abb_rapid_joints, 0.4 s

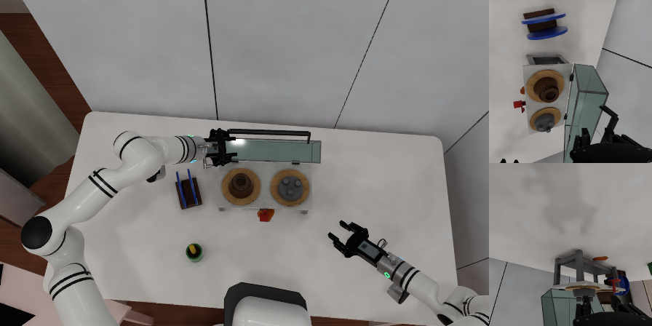R joints 25 60 -10 82 -114 -57 179, 321 -228 151, 64 64 -43, -71 71 -1, 40. L joints -62 -71 -61 -77 -91 57 49, 495 59 308, 39 -52 -76, 91 10 40, 32. Camera 35 32 1284, 39 -1 -92, 0 -100 1
T_ROB_R: MoveAbsJ [25.0,59.6,-10.5,82.5,-114.2,-57.1,179.3], vmax, fine, tool0;
T_ROB_R: g_MoveTo 39.8;
T_ROB_L: MoveAbsJ [-62.1,-71.1,-60.6,-76.6,-91.2,57.2,48.7], vmax, fine, tool0;
T_ROB_L: g_MoveTo 31.9;

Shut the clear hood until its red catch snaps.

T_ROB_R: MoveAbsJ [24.9,59.8,-10.5,82.5,-114.4,-57.2,179.2], vmax, fine, tool0;
T_ROB_R: g_MoveTo 40.0;
T_ROB_L: MoveAbsJ [-69.6,-76.9,-63.2,-53.4,-98.9,61.9,74.0], vmax, fine, tool0;
T_ROB_L: g_MoveTo 33.0;
